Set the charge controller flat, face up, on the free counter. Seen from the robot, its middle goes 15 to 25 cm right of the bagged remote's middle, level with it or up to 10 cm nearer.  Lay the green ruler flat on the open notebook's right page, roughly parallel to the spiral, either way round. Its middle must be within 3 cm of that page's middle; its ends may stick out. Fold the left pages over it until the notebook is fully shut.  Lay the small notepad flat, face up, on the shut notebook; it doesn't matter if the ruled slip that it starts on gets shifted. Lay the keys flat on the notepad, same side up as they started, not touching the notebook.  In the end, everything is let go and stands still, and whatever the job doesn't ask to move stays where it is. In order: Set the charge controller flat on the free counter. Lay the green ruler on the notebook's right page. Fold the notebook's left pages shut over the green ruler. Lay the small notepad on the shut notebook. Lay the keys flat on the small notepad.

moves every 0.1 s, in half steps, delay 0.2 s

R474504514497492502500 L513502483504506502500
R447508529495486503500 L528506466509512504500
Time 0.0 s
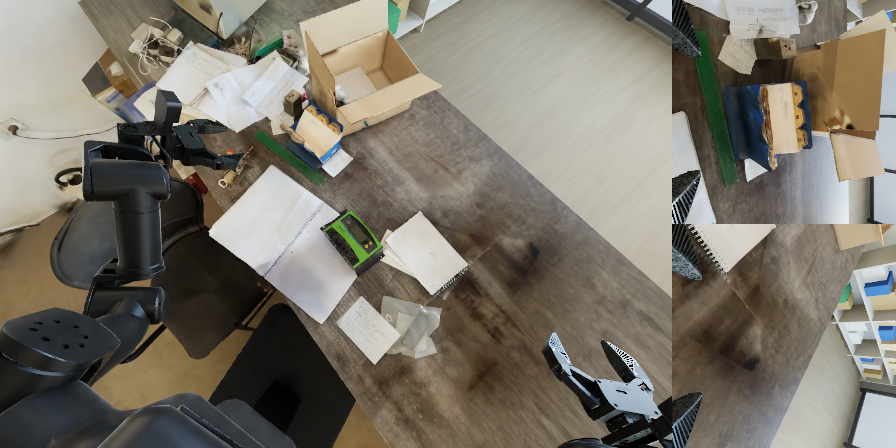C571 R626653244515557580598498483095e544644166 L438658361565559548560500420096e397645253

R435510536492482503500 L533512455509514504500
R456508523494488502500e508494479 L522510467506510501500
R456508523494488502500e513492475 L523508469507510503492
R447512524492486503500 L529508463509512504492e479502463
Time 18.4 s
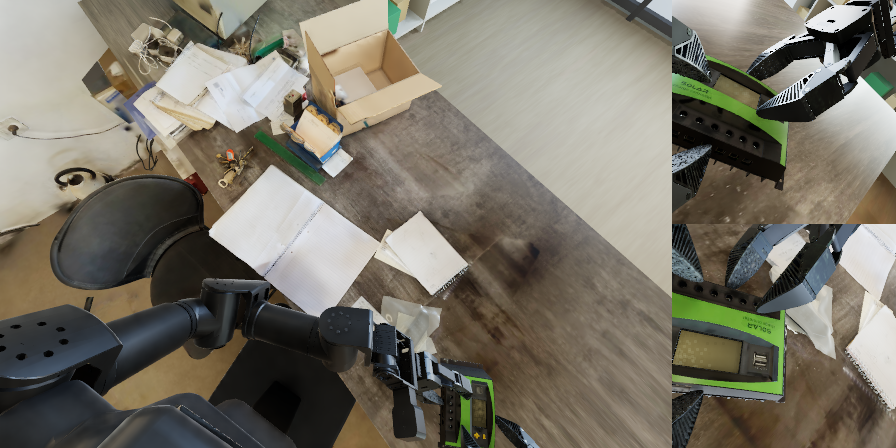C571 R578682196466576555593535509092e541608107 L571679202570554453429563468059e440646248

R483540506503500505500 L508530497
R483534506503500505500 L508522497
R483526506 L510512496e514490515
R487514506 L510502496e514490517
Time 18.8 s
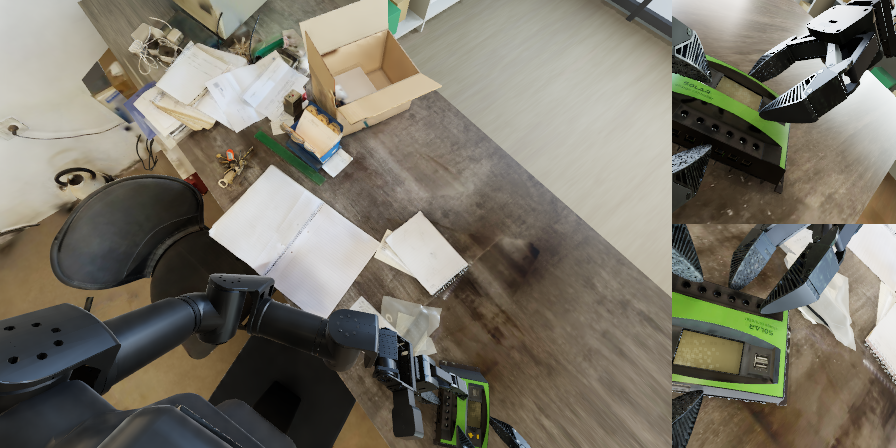C571 R578691193466577555593535508092e540611108 L572688200569555453429563469059e443645250

R487506506 L507498500501502497500
R493502504501498502500 L501496502
R498500501 L498496501
R503500501 L494498499502500499500
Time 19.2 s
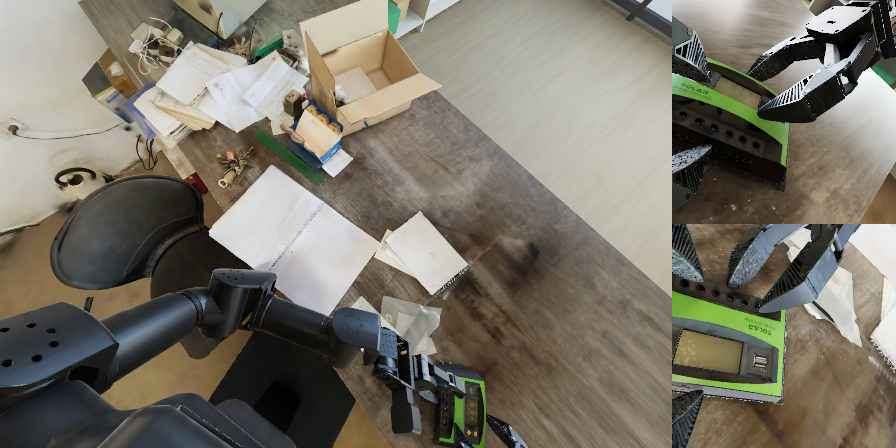C571 R579694193466576555593535508092e540613109 L572691200569555452429563470059e444643253

R507500500 L492500498
R511500498499500498500 L490502499e496494517
R513500499 L487508501e497494518
R512500500 L492506503
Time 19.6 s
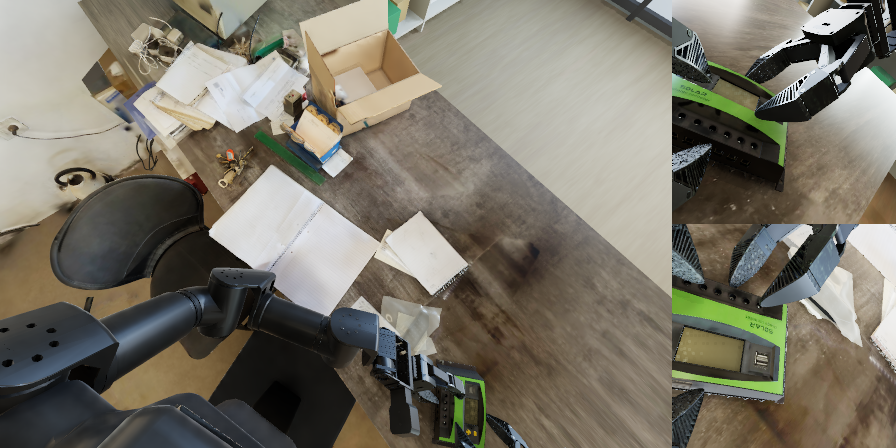C571 R579694193465576555593536508090e541613109 L571690200569554452429564470058e443643253

R507500500 L496504500
hold
hold
hold
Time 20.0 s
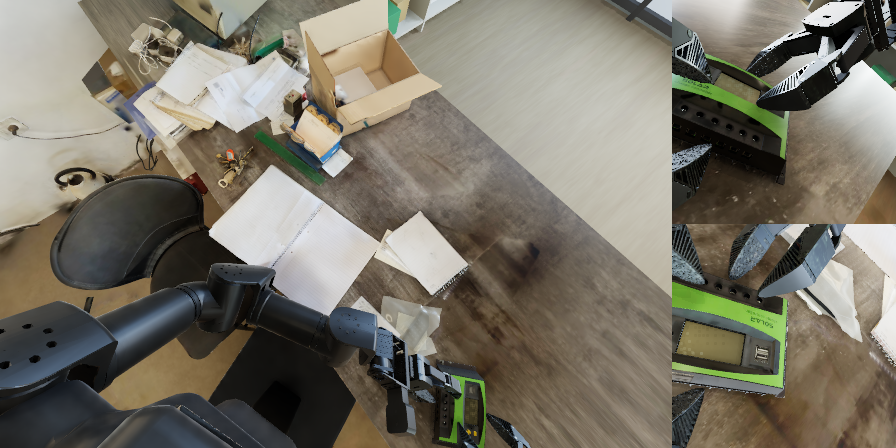C571 R581695193466576555593536508090e541612109 L570691200569554453429564470058e442643256

R502456499 L484458512499500503500
R502412499 L470416524
R503406501 L472420542501496502500
R502424499 L468454554503494505500
R500430500 L467470559503494508500
R500430500e494492494 L471482563504492510500
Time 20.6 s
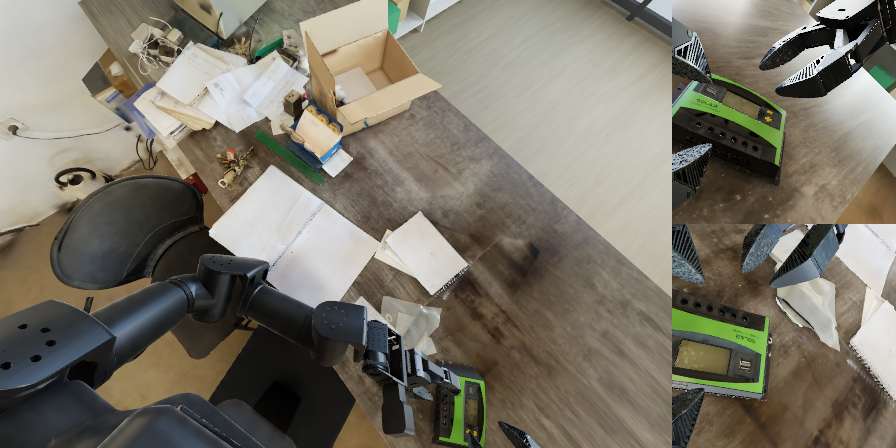C571 R581681193466576555593536508090e541609107 L565680204568556453428562470058e438642260

R500430500e495494496 L472494568505490511500
R504432502 L470500569505490511500
R503456501 L483498544502494506500e487488525
R500486500 L483498544503494508500e490486525
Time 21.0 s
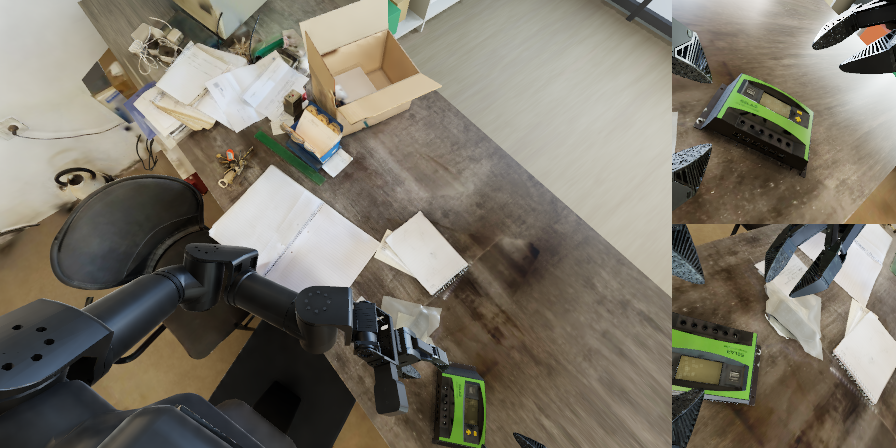C571 R581666193466576555593536508090e541606106 L557677218566564459424556467058e432641266

R497498499 L474502557505494511500
L470502569505492511500
L482500547504494507500
L483498544503494508500
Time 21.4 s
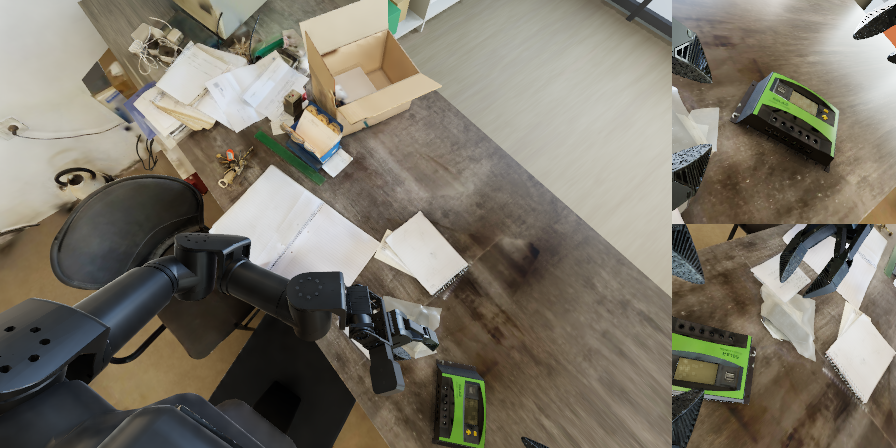C571 R581662193466576555593535508090e541606105 L552678229562569464422552464058e428638271

L474500557502492511500
L472500572505490511500
L483500544504494507500
L483498544504494507500
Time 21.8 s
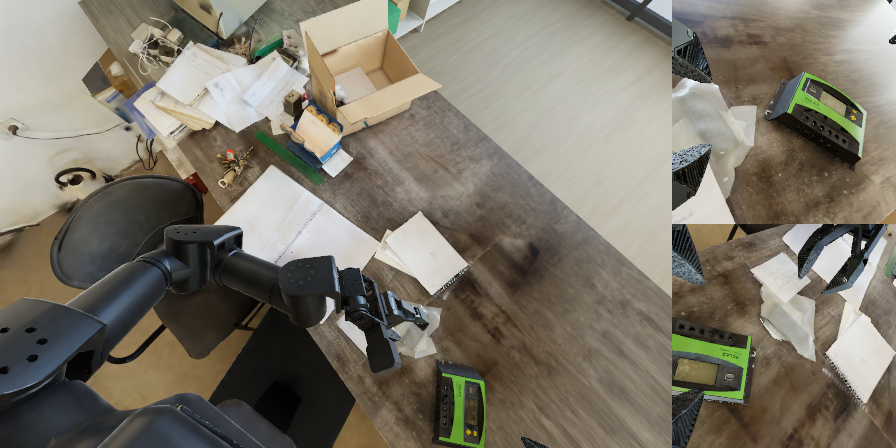C571 R581662193466576555593535508090e541606105 L547678240559574468421547461058e425636274

L472502556505492511500
L470502571505490511500
L483498544502494506500
L484500546503494508500
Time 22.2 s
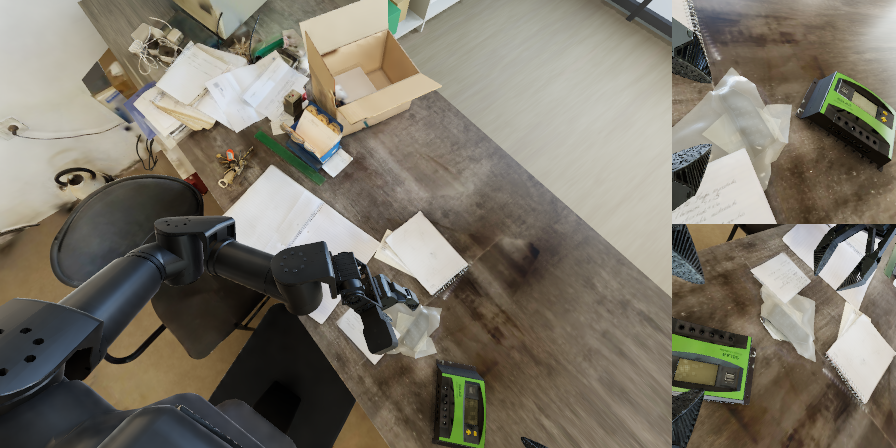C571 R581662193466576555593535508090e541605105 L542679250555579473419542458058e423633278

L474502557503492512500
L471502573506490513500
L482500547504494507500
L481502545503494508500
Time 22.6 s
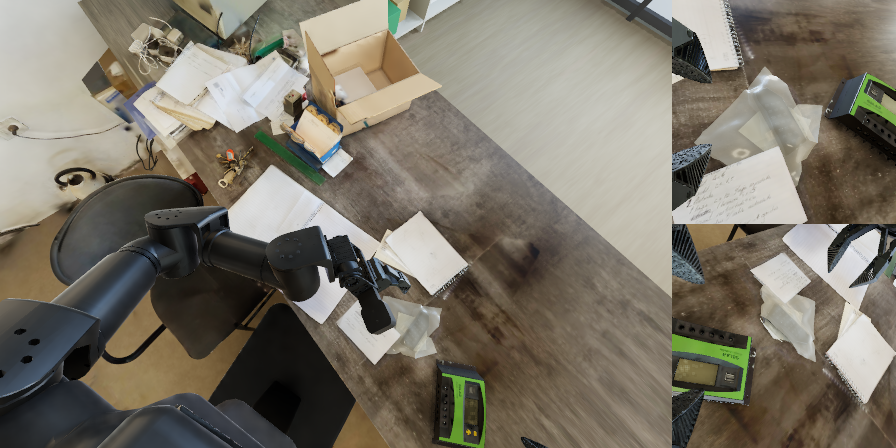C571 R581662193466576555593535508090e541605105 L537679260551583478419537455058e421631281

L473504558503492512500
L470502576505490511500e490490511
L482500547503494508500e492496503
L481502545503492508500
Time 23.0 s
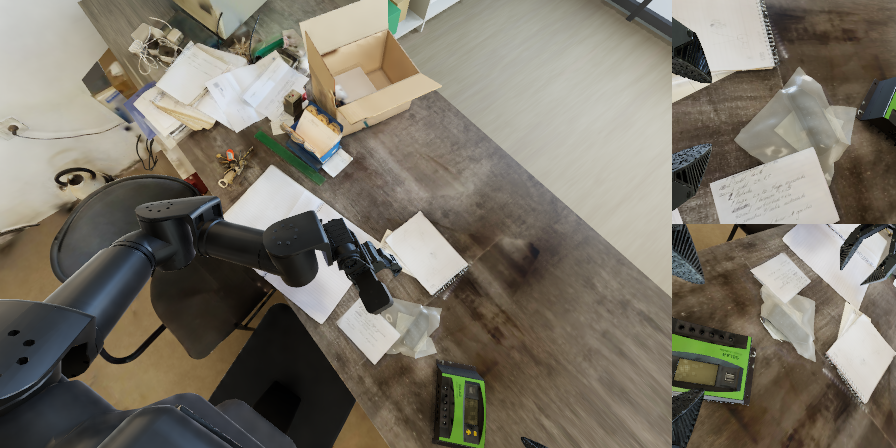C571 R581662193466576555593535508090e541605105 L533679271545587482418533452058e419628284

L473504555504492510500
L468502573506490513500
L481500548503494508500
L482500547503494508500
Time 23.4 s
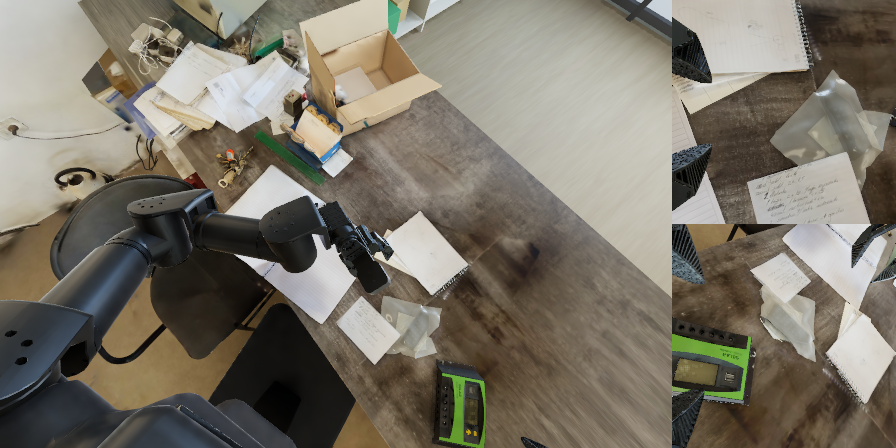C571 R581662193466576555593535508090e541605105 L528680280541590485419529449058e418626285

L473504558503492512500
L470502571506490513500
L480500546504494507500
L480502546503494508500
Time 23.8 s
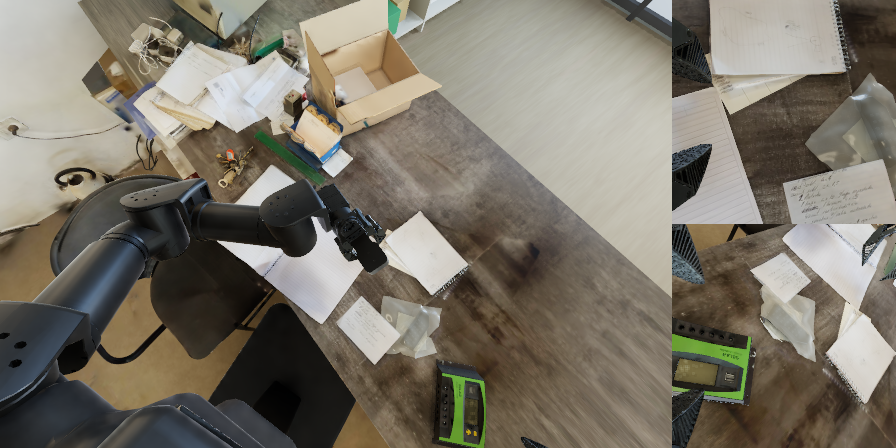C571 R581662193466576555593535508090e541605105 L523680292534594490420523445058e417622288

L473504558503492512500
L468502573506490513500
L480502543504494507500
L479502544503494508500
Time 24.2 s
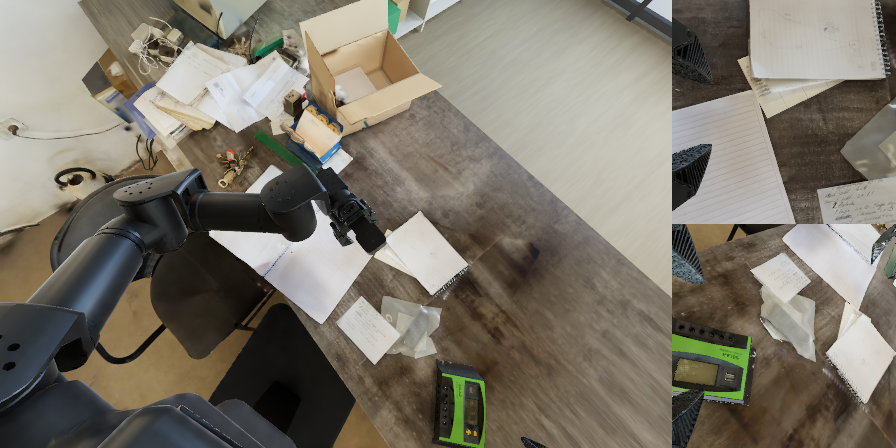C571 R581662193466576555593535508090e541605105 L518681303528596494421519441058e417619291

L472504556503494512500
L469502570506490513500
L480500546503494508500e507496503
L479502544503494508500
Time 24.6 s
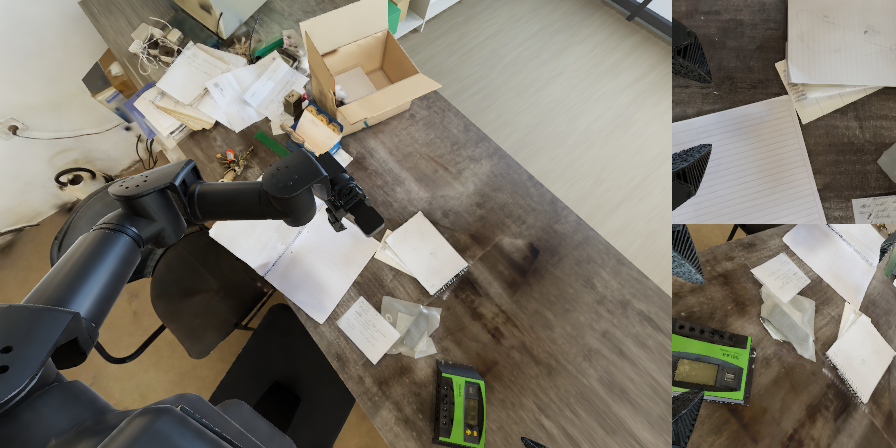C571 R581662193466576555593535508090e541605105 L513681314521598497423515438058e418616292

L475504554502492511500
L469502567504492514500
L483500544505494508500
L482502542503494508500
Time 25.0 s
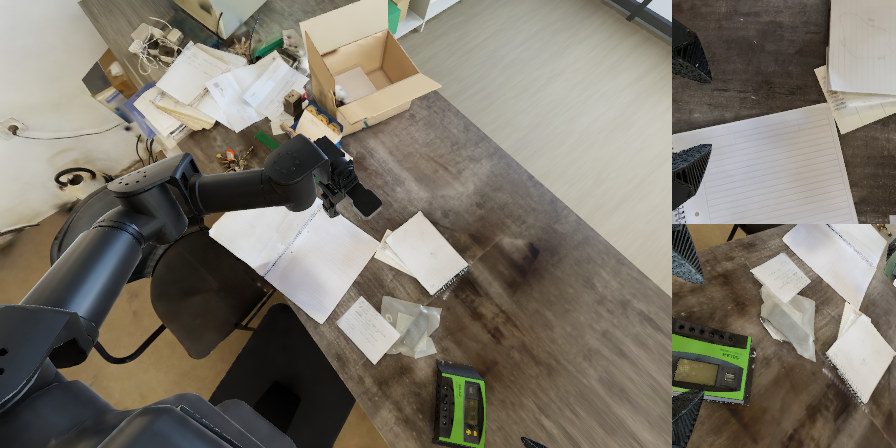C571 R581662193466576555593535508090e541605105 L507682324514599500425511434058e419615294

L474506552502494511500
L466502569504490514500
L479500542504494510500
L480504539503494508500
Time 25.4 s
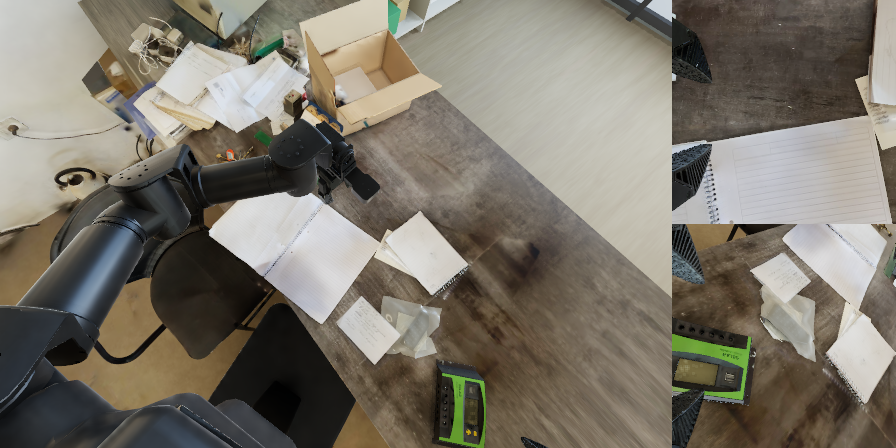C571 R581662193466576555593535508090e541605105 L502682335507600503428507431058e422612295

L468512551503494512500
L462512560506492513500
L477506538503494508500
L480510525502496506493
